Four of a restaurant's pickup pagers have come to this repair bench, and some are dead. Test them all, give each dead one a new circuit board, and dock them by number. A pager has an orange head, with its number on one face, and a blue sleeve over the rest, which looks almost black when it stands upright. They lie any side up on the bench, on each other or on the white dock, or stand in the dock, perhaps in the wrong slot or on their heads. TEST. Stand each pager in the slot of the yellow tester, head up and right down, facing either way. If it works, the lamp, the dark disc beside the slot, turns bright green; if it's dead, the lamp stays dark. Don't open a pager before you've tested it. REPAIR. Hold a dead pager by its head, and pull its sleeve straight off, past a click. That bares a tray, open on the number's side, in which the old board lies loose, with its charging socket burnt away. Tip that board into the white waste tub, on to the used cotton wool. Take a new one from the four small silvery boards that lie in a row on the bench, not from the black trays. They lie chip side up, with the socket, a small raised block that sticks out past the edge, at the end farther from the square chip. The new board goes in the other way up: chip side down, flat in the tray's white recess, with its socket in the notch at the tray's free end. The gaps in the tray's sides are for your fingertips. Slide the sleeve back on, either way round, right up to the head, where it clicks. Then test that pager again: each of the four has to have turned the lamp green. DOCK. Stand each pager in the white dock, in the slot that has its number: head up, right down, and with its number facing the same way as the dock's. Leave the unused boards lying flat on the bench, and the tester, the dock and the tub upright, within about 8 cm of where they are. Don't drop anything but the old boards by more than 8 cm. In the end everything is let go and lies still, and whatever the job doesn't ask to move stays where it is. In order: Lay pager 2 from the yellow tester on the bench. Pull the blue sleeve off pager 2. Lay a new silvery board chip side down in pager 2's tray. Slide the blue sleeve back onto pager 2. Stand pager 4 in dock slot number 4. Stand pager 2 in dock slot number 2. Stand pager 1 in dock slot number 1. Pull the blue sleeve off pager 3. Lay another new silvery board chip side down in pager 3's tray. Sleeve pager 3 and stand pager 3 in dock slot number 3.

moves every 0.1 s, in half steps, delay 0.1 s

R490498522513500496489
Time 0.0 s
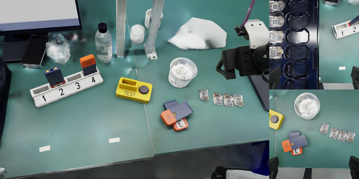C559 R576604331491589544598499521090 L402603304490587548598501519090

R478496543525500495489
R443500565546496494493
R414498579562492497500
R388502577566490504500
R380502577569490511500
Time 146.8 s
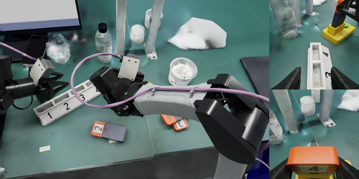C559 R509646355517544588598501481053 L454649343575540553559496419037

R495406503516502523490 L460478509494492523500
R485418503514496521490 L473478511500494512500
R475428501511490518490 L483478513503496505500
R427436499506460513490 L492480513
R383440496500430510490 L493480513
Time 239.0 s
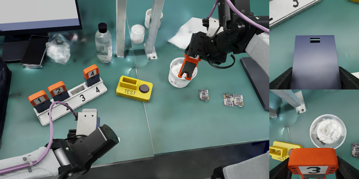C559 R559623362482584551598521500053 L478665304496574567600498508052

R508428611595478461490 L457546488524476504490
R501442582586492486490 L474542497513488508490
R498438565583500503490 L482534501510492510490
R497428546583504512490 L485524503510494510490
R498418534587504512490 L483520503510494512490
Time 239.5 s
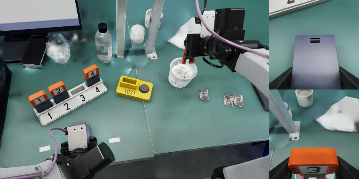C559 R561627374485563576598500519053 L472674301489569571598496520052

R498416524587504512490 L482514501508494512490
R501420514585504514490 L480510500508494514490
R502416509583504514490 L480508498508494514490
R504414503581504513490 L480508498508494514490
R503412494581504513490 L480508498506494513490
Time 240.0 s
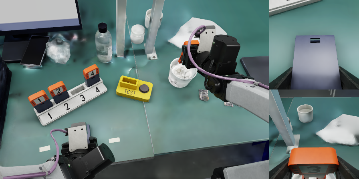C559 R561632374483539591598499519053 L472675301488569572598496520052

R504418489579504513490 L480508498506494513490
R506426481573504514490 L480508498506494513490
R507426475571504513490 L482506499504496511490
R507436475563504512490 L484504499502496509490
R506452477553504510490 L488504498501498506490
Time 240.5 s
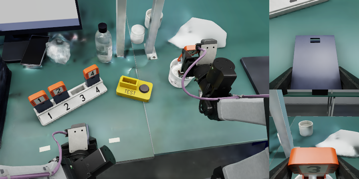C559 R561634371482513598598497518053 L471676301485566573598499521052

R506472481535504509490 L490502498
R505484485519504506490 L494502499
R506470489519504506490
R506462491519504506490
R506462491519504506490
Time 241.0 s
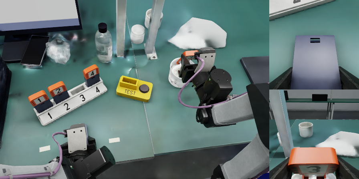C559 R561638370482508598598497518053 L469676301483565574597500522052

R504462491517504505490
R504462491517504505490
R506462491517504505490
R503462493517502505490
R503460496517502505490
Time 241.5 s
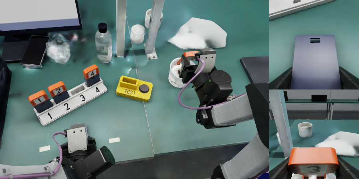C559 R562638369483507598598497517053 L469676301483565574597500522052

R500464498515500505490
R500472498511500504490
R498482498506500501490
R498492500
R498496500
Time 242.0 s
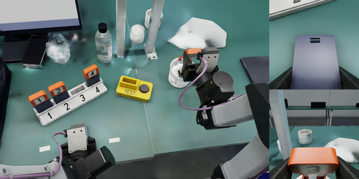C559 R562634369484500599599498516053 L469676301483565574597500522052

hold
hold
hold
hold
R500506500
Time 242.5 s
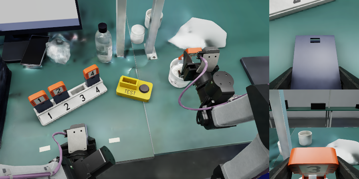C559 R562633368484499599599498516053 L469676301483565574597500522052

R500506500
R500496500502500500490 L500500500500500500523
R500484498504500501490 L500500500500500500523
R499472494504498503490 L495498493500498500521
R498460491501498506490 L494492487500496498500
